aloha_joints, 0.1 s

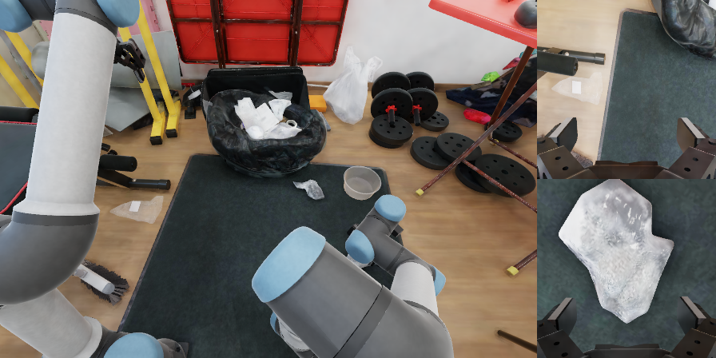R joints -222 -96 139 -133 -90 13, 341 -383 81, 0 0 -100, -82 -57 0, 85. L joints -187 -79 42 -63 -90 -12, 548 315 603, 17 -2 -98, 7 -100 3, 85. Camera -55 -60 953, 64 1 -77, 2 -100 1
[-3.266, -1.377, 0.725, -1.095, -1.570, -0.201, 1.00, -3.882, -1.680, 2.433, -2.329, -1.571, 0.222, 1.00]

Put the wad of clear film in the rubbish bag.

[-3.266, -1.377, 0.725, -1.095, -1.570, -0.201, 1.00, -3.881, -1.647, 2.448, -2.371, -1.573, 0.217, 1.00]
